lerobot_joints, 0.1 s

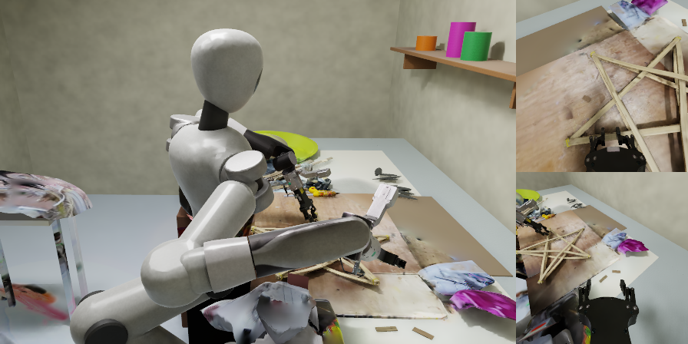R joints -70 31 82 -126 49 34 54, 254 -437 276, 75 31 -58, 38 -93 -1, 69. L joints -82 47 108 -85 -69 33 -16, 500 165 61, 31 -39 -87, -82 -58 -3, 27. Camera -434 -1036 818, 46 82 -35, 87 -49 0
{"right_j1.pos": -70.4, "right_j2.pos": 30.9, "right_j3.pos": 81.6, "right_j4.pos": -126.2, "right_j5.pos": 49.2, "right_j6.pos": 34.0, "right_j7.pos": 54.4, "right_grip.pos": 100, "left_j1.pos": -82.3, "left_j2.pos": 47.1, "left_j3.pos": 108.2, "left_j4.pos": -85.0, "left_j5.pos": -68.6, "left_j6.pos": 33.5, "left_j7.pos": -15.7, "left_grip.pos": 39}

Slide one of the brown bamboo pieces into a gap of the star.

{"right_j1.pos": -70.4, "right_j2.pos": 30.9, "right_j3.pos": 81.6, "right_j4.pos": -126.2, "right_j5.pos": 49.2, "right_j6.pos": 34.0, "right_j7.pos": 54.4, "right_grip.pos": 100, "left_j1.pos": -77.0, "left_j2.pos": 46.1, "left_j3.pos": 101.7, "left_j4.pos": -87.2, "left_j5.pos": -82.4, "left_j6.pos": 37.1, "left_j7.pos": 3.3, "left_grip.pos": 41}
